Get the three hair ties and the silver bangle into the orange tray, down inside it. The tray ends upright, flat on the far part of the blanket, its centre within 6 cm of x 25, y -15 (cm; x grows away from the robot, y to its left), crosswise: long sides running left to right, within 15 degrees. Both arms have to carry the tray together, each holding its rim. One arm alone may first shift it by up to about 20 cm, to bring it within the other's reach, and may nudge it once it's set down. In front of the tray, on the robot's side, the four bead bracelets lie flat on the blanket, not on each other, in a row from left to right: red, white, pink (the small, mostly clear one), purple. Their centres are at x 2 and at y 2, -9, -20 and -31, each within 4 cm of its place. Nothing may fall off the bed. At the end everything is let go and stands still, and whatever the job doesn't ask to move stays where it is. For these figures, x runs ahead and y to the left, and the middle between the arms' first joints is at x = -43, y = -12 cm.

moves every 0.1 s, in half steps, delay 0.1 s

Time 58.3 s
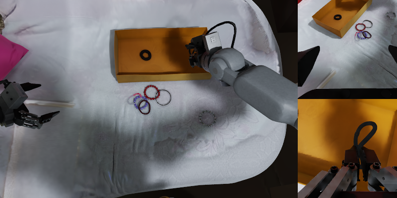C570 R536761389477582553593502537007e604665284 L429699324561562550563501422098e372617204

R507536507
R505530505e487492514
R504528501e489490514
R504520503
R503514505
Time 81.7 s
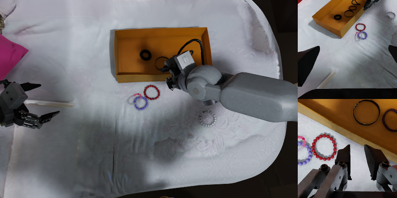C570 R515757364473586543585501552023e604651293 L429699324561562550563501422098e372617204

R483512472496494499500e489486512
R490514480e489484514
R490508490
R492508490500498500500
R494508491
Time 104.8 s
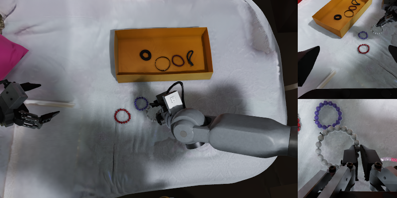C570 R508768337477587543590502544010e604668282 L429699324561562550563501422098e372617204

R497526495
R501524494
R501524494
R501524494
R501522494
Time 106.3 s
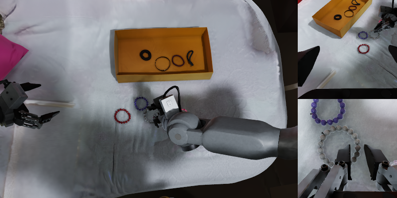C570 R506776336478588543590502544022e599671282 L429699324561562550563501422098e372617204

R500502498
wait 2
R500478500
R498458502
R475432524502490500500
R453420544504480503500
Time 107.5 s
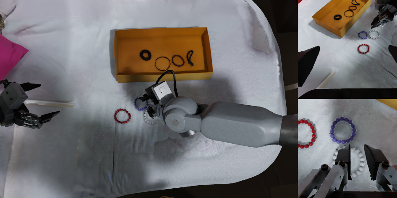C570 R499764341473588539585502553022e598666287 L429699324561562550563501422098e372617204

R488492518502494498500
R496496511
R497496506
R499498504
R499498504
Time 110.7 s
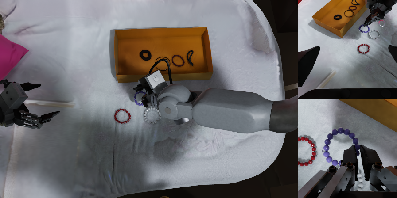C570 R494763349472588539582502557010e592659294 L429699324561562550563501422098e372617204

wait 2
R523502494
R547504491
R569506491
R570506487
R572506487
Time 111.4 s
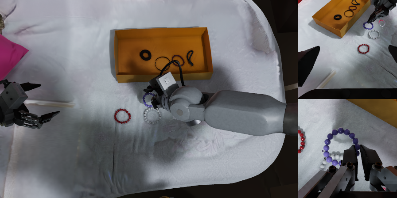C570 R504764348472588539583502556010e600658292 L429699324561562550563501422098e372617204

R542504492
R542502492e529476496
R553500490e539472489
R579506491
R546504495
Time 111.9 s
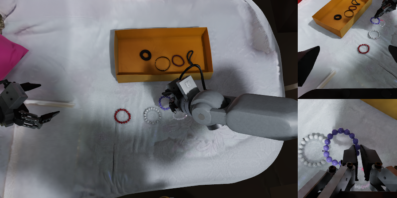C570 R519765346471588539583502556010e610653288 L429699324561562550563501422098e372617204

R542502494
R553502492
R579508491
R546504493
R544502494
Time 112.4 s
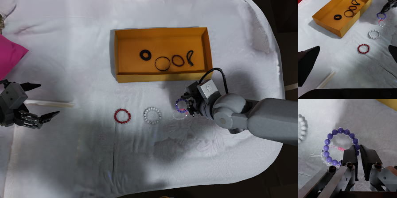C570 R533767344472588539583502556010e620649282 L429699324561562550563501422098e372617204

R553500492
R579506491
R546504495
R544504494
R552506494
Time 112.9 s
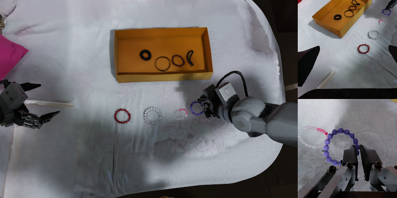C570 R545768342472588539583502556010e627645277 L429699324561562550563501422098e372617204

R562510494
R544520496
R529528497e507514485
R527532495e503518484
R521524496
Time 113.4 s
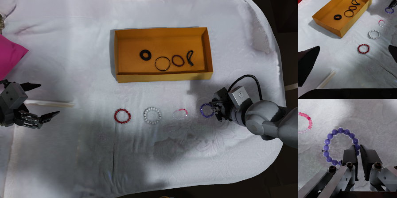C570 R555771341471587539582502557010e631644273 L429699324561562550563501422098e372617204

R511518504
R506518503
R502518500
R502518498
R502518498
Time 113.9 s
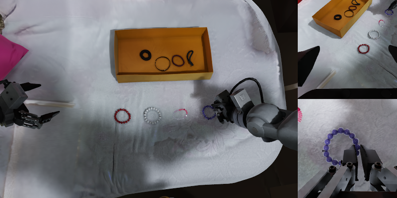C570 R558776340471588539582502557010e631647272 L429699324561562550563501422098e372617204

R502518498
R502514498
R502508498500500500515
R502506498500500500515
R502504498500500500512
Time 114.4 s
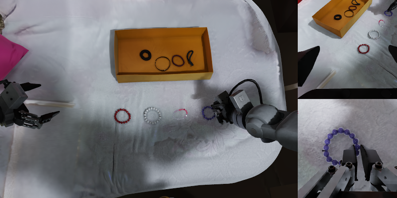C570 R558778341471587539583502556011e629648272 L429699324561562550563501422098e372617204

R501504496
R501504496
R501504496
R502502498
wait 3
R502480498
R502456498
R504418501504502501500
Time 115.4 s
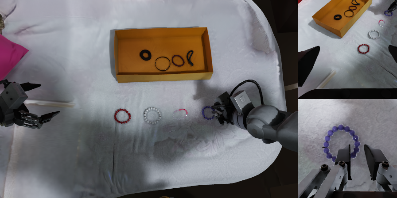C570 R559777339472588538582502557023e631647271 L429699324561562550563501422098e372617204

R506392503507502503500
R513384496509506506540
R520386494511508508540e551456426
R523390486511506508540e549458418
R527392487511508506540
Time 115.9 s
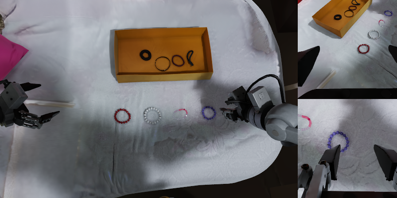C570 R565754337472585545585501552057e642635258 L429699324561562550563501422098e372617204

R525392485513508507535
R525388488513508509523
R529388489513508509509
R528388491513508507500
R527390489513508507500
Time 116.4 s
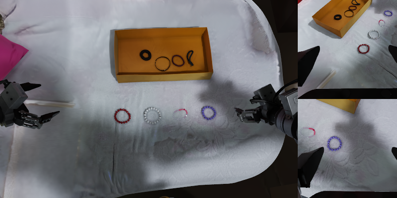C570 R574732333471580553589501546097e650624240 L429699324561562550563501422098e372617204

R527390489513506507500
R520410492511506506500
R515430495509504504500
R502460498
R499480506
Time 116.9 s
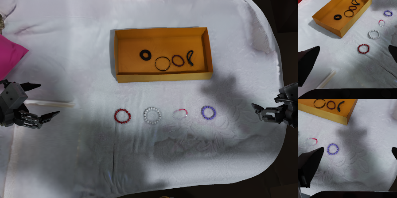C570 R581710329472574561591501541097e652614220 L429699324561562550563501422098e372617204

R495490505
R497490506
R497490506
R497490507
R497494506
R500496502
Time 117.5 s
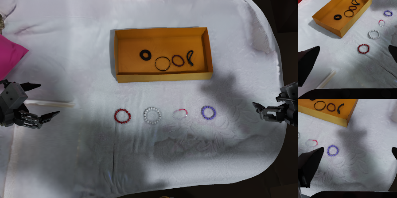C570 R581709329471573562591501541097e652613218 L429699324561562550563501422098e372617204

hold
hold
hold
hold
hold
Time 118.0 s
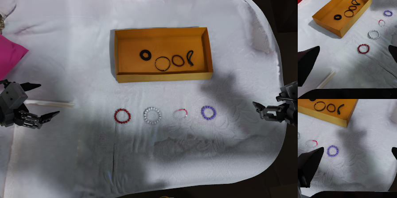C570 R581708329471573562591501541097e652613218 L429699324561562550563501422098e372617204

hold
hold
hold
hold
hold
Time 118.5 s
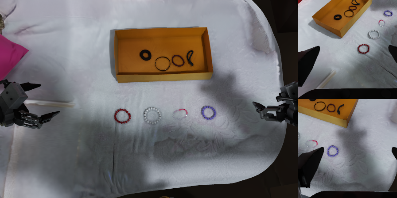C570 R581708329471573562591501541097e652613218 L429699324561562550563501422098e372617204

hold
hold
hold
hold
hold
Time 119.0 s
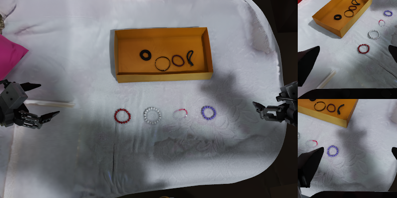C570 R581708329471573562591501541097e652613218 L429699324561562550563501422098e372617204

done
